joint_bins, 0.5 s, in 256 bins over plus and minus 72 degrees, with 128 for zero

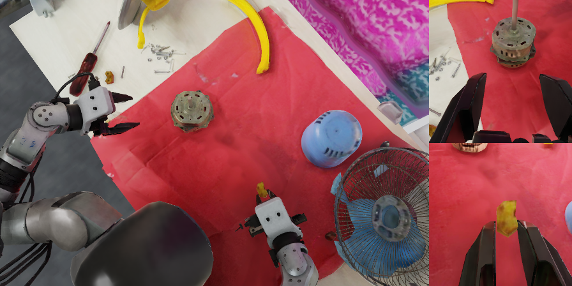R joints -33 -48 27 -34 28 41 31, 251 -21 100, 33 76 -55, 94 -31 14, 16. L joints 45 43 56 -34 -45 26 -49, 163 281 133, 77 -35 -54, -45 -89 -5, 49. Camera 123 -13 949, 15 16 -98, 74 -67 0

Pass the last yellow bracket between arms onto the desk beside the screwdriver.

77 155 155 154 124 130 156 0 126 141 130 131 128 116 105 155
